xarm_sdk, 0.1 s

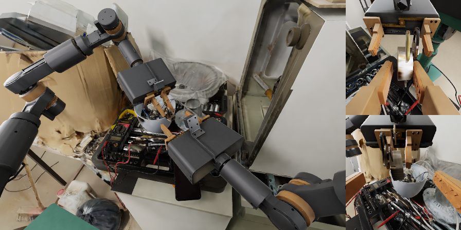R 419 153 203, 53 85 -3, 85 -53 0, 71. L 441 193 214, -45 -74 -50, -85 52 1, 20. Base. Head 24 44. Camera 140 23 506, 66 34 -67, 39 -92 -7
right.set_servo_cartesian([418.9, 153.1, 203.3, 176.5, -88.2, 61.4])
right.set_gripper_position(844)
left.set_servo_cartesian([441.5, 192.5, 214.2, 179.2, -59.8, -120.7])
left.set_gripper_position(235)
base.move(0.0, 0.0, 0.0)
head.move(24.0, 43.5)

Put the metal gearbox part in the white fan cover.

right.set_servo_cartesian([419.0, 153.1, 203.2, 180.9, -88.2, 57.1])
right.set_gripper_position(850)
left.set_servo_cartesian([443.0, 195.9, 220.1, 180.0, -60.0, -121.5])
left.set_gripper_position(166)
